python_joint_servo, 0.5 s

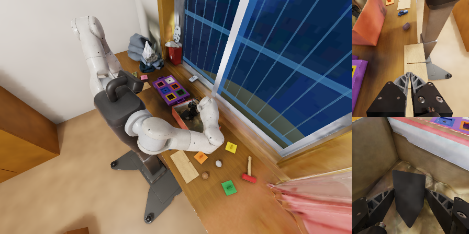R joints -30 -52 12 -76 17 10 65, 417 -60 33, -15 53 -83, 96 27 0, 64. L joints -68 -56 136 -136 -22 -30 3, 158 271 113, 2 -48 -88, -97 21 -14, 0. Camera -110 -435 913, 41 40 -82, 70 -71 0
right.servo_j([-0.519, -0.906, 0.201, -1.323, 0.291, 0.170, 1.143])
right.gripper.move(0.064)
left.servo_j([-1.191, -0.981, 2.371, -2.365, -0.378, -0.522, 0.056])
left.gripper.move(0.000)

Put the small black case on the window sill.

right.servo_j([-0.482, -0.877, 0.218, -1.383, 0.309, 0.217, 1.178])
right.gripper.move(0.024)
